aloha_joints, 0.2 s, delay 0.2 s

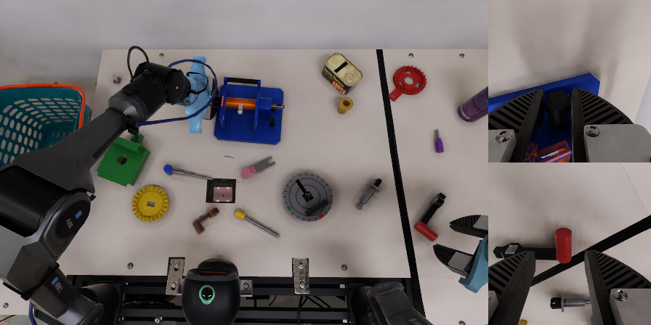R joints -72 79 -42 20 61 48, 133 -447 63, 26 13 -96, -76 64 -12, 47. L joints -24 119 -89 -7 39 -102, 460 60 47, 36 -24 -90, 92 -9 39, 24. Camera 109 -27 685, 29 1 -96, 1 -100 -1
[-0.428, 2.072, -1.549, -0.122, 0.679, -1.782, 0.26, -1.248, 1.380, -0.727, 0.349, 1.067, 0.845, 0.50]

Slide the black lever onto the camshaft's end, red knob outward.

[-0.426, 2.072, -1.548, -0.127, 0.677, -1.775, 0.00, -1.203, 1.433, -0.633, 0.378, 0.917, 0.802, 0.51]
